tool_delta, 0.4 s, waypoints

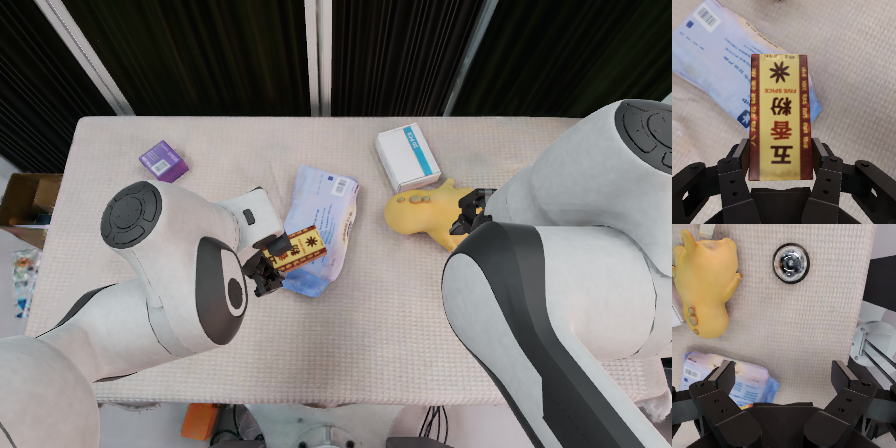R 180 569 165, -12 99 2, 5 3 -100, 85. L -94 701 210, 28 95 15, 43 1 -90, 52. Camera 845, 2 93 36, 100 -2 0

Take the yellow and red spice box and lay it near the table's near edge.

R440472558498484504500 L520507519489503526460
